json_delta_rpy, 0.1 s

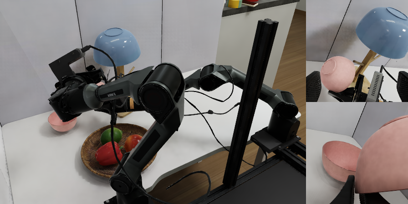R 439 242 105, 50 86 -10, 82 -44 37, 4. L 310 312 328, 89 -41 -21, -30 -86 42, 78. Camera -439 485 733, 72 -41 -56, -50 -87 0

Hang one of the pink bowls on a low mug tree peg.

{"right": {"position": {"x": 7.5, "y": -4.4, "z": 0.5}, "rotation": {"roll": 0.8, "pitch": -0.8, "yaw": -0.4}, "grip": 0.00}}
